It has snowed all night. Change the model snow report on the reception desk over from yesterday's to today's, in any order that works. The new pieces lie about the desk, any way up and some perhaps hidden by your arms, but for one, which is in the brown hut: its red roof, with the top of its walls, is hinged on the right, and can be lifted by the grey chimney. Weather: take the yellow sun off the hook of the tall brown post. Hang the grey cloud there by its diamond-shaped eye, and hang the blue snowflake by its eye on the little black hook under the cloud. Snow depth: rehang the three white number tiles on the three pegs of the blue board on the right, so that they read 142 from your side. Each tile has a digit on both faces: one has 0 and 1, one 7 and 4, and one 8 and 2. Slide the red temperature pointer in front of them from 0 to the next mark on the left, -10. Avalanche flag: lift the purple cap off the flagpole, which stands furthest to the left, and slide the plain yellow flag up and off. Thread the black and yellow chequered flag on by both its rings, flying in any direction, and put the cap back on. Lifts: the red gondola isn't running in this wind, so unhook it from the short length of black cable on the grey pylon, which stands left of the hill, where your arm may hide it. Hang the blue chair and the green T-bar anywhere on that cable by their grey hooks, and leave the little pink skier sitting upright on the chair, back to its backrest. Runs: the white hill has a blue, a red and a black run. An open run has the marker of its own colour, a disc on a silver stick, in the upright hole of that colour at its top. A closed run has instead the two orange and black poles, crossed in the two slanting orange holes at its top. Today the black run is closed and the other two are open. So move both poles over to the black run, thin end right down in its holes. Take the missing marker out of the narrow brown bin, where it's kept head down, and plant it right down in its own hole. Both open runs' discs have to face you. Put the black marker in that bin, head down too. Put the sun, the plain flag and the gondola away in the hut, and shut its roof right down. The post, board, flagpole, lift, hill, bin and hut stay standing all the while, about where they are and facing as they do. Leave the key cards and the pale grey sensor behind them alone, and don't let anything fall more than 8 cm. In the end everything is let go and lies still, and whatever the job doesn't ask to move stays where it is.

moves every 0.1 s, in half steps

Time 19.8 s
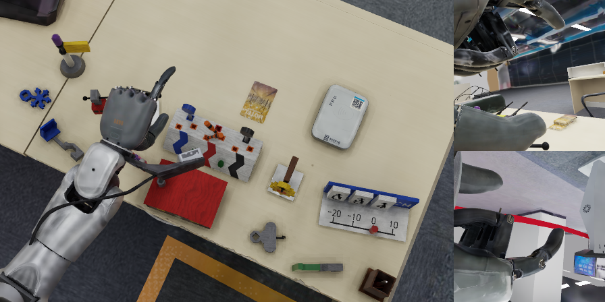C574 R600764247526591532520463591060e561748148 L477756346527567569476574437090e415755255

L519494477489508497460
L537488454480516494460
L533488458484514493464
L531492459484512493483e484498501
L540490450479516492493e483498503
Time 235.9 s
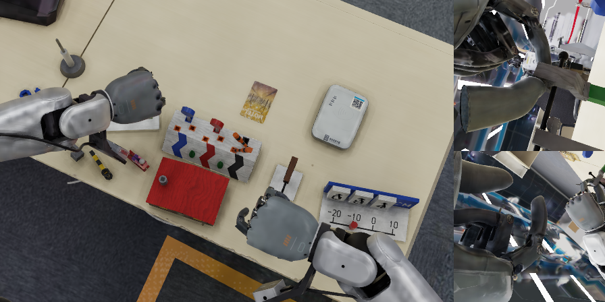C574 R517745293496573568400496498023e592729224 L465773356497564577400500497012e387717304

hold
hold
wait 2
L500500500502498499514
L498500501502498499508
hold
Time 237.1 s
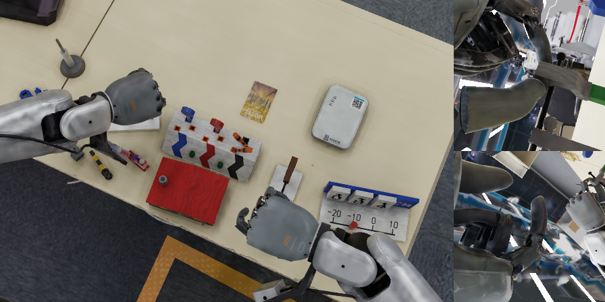C574 R517745293496573568400496498023e592729224 L465773355497564577400500496016e387717304

L499488487500500500505
L500478477
L501472471
L500472469
L501484483
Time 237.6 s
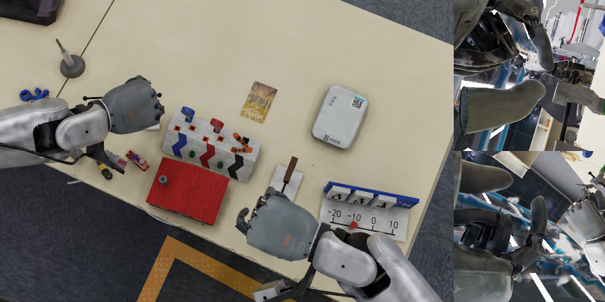C574 R517745293496573568400496498023e592729224 L465768349497564577400500496018e384714303

L501494494
hold
hold
L479488492495486503514
L458476481488474507514
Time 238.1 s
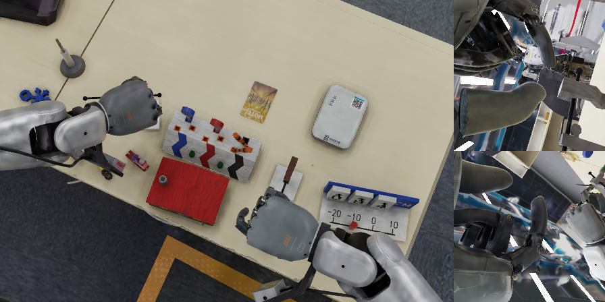C574 R517745293496573568400496498023e592729224 L462767348490566575401498489026e382713302

L450472477487470510509
L450472477489470509500
L450484477489470509500
L450494477489470509500
L452512476488470507500
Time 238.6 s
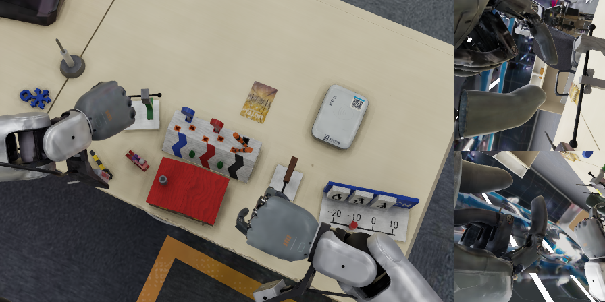C574 R517745293496573568400496498023e592729224 L449763342465571561408487462030e376709299

L450524477489468509500
L453540477487470510500
L456550478488474507500
L469540484491482505500
L473544486493482507500
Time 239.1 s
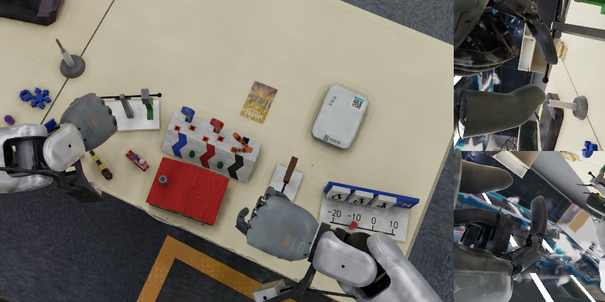C574 R517745293496573568400496498023e592729224 L438773337447573544421477443030e374711296

L471552487491480505500e504540476
L471558483491482505500e504544472
L480538487495488503500
L485530491495490503500
L485528495495488503500
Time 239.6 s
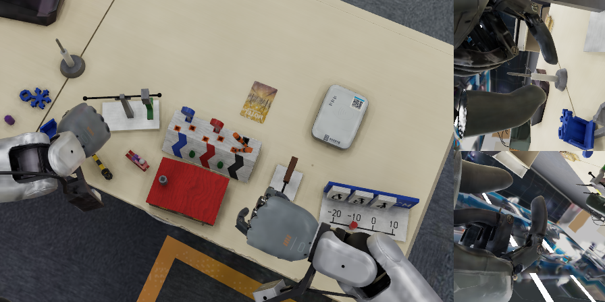C574 R517745293496573568400496498023e592729224 L432783335439572533430471435030e375718292

L486528492495490503500e502530477
L487522494497492502500e503530475
L488522491496492500500
L491518494
L495512496498496501500
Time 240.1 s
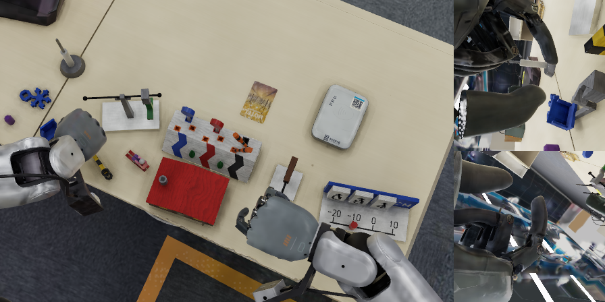C574 R517745293496573568400496498023e592729224 L429788333436572527434468432030e375723288

L494512499e505524481
L494512499498496501500e506528475
L493514493498494501500
L495510496
L499504498
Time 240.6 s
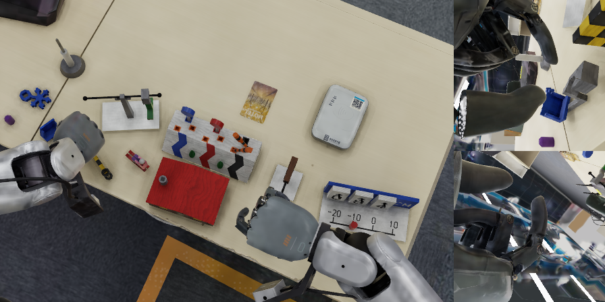C574 R517745293496573568400496498023e592729224 L428791333435572525437467430030e376727284

hold
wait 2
L503512501497498499500
L503522501
L503526501
L503526501e511522484
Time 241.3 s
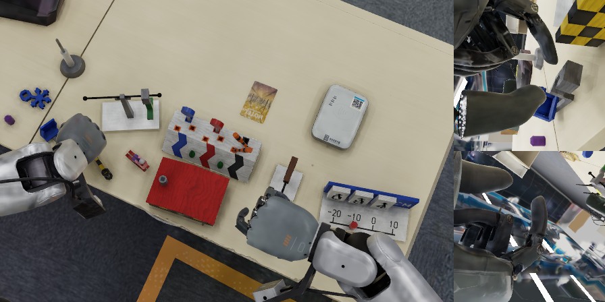C574 R517745293496573568400496498023e592729224 L428795333435572524437466430030e378729284

L503526501e512524481
L500528496
L500518500499500498492
L501510502499500498492
L501504502500500500493
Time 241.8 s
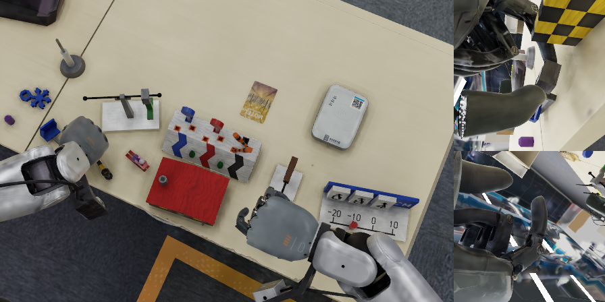C574 R517745293496573568400496498023e592729224 L428799333435572523437466430026e380732282

L501504502
L501502502500502500487e504508491
L501500502500502500488e504508491
L501500497500498500493
L502500499500500500493
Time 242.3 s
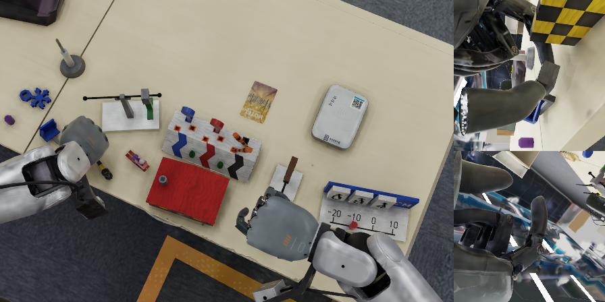C574 R517745293496573568400496498023e592729224 L428799333435572524437466430020e380733280

L502500499499500498493
L500488500
L500478500
L499472503
L499472503
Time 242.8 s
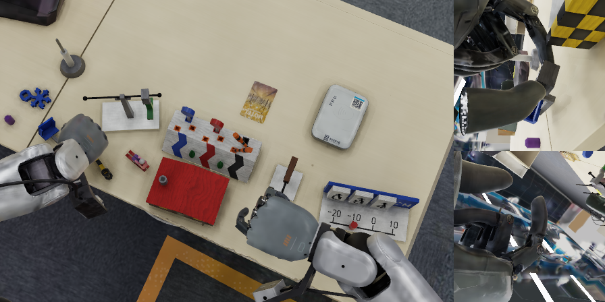C574 R517745293496573568400496498023e592729224 L429795333435573523437466430020e379732281

L500470500
L500470500
L498472501
L499472503e496500493
L501482502e499504494
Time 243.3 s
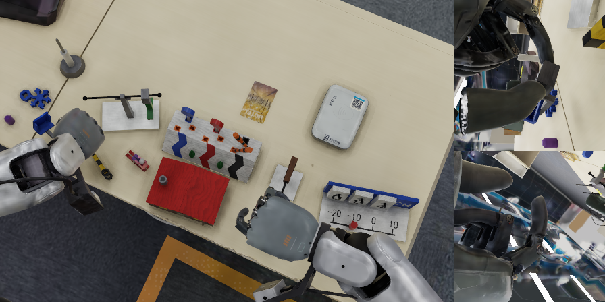C574 R517745293496573568400496498023e592729224 L428788333435572524437466430020e377731281

L502496499
hold
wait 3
L502480511499494487490
L504460521496486474490
L502450529497484472490
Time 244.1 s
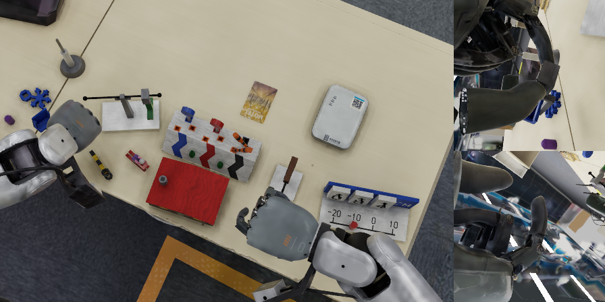C574 R517745293496573568400496498023e592729224 L429783336443580518438472427020e376730280

L502452527496484470490
L502452527496484470490
L502452527497482472490
L502452527496482470490
L504452526496484470490
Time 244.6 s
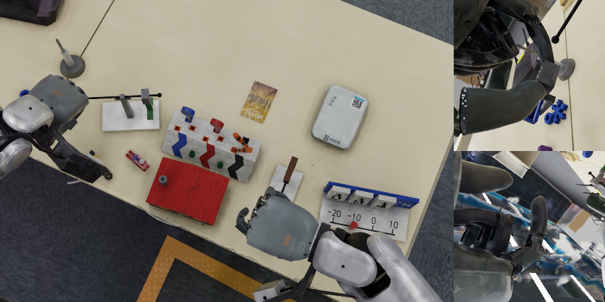C574 R517745293496573568400496498023e592729224 L430771342466594507444485419020e375730278

L502454527496484470490
L504454526496482470490
L501456525496482470490
L502458527497482469490
L503464528494482468490
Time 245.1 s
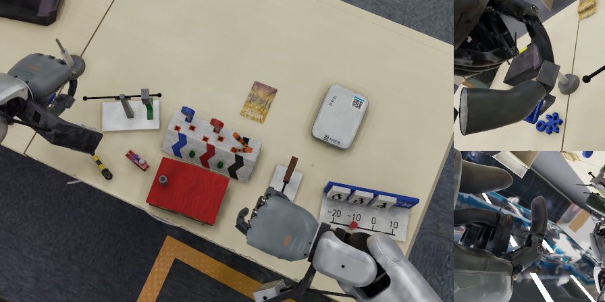C574 R517745293496573568400496498023e592729224 L431760349493600499454496411020e377733277

L504470526494484468490
L503478528496482470490
L503486528496482470490
L505494527496482470490
L504498526494484468490
